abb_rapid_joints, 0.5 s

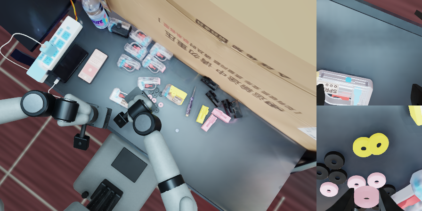R joints -57 6 -72 -73 -44 -14 -70, 461 92 62, 14 -1 -99, 22 98 2, 18. L joints -11 78 -17 -142 -28 -26 -85, 327 190 124, -1 0 -100, -38 93 1, 67. Camera 441 -2 834, 6 6 -100, 59 -81 -1
T_ROB_R: MoveAbsJ [-56.5,6.1,-72.5,-72.7,-43.6,-14.4,-69.9], vmax, fine, tool0;
T_ROB_R: g_MoveTo 18.0;
T_ROB_L: MoveAbsJ [-10.6,78.2,-17.1,-141.6,-27.6,-26.5,-85.0], vmax, fine, tool0;
T_ROB_L: g_MoveTo 66.8;

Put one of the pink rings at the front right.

T_ROB_R: MoveAbsJ [-58.3,36.5,-78.3,-100.8,-31.1,19.7,-70.2], vmax, fine, tool0;
T_ROB_R: g_MoveTo 5.2;
T_ROB_L: MoveAbsJ [-15.3,72.2,-25.4,-140.3,-30.7,11.2,-87.2], vmax, fine, tool0;
T_ROB_L: g_MoveTo 67.1;
